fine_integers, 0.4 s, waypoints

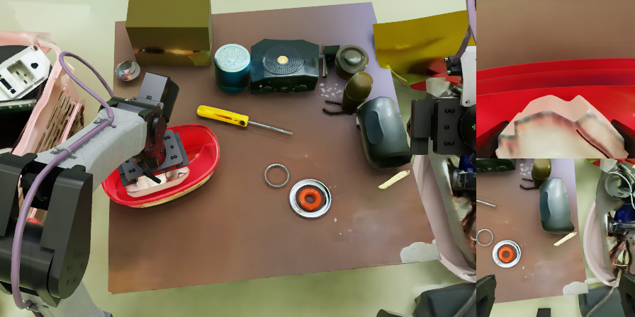R 277 -281 301, 46 -1 -89, 0 -100 1, 90. L 328 163 37, 12 7 -99, 35 -94 -2, 71. Camera -12 6 852, 40 0 -92, 0 -100 1
27731,-28100,30115,30424,25,7395,8960,32774,16287,3683,-30367,-5514,-2065,7051

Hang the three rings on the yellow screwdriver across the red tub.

27724,-28095,30112,30427,25,7391,8960,31017,12309,11021,-30658,-4792,-2460,4954
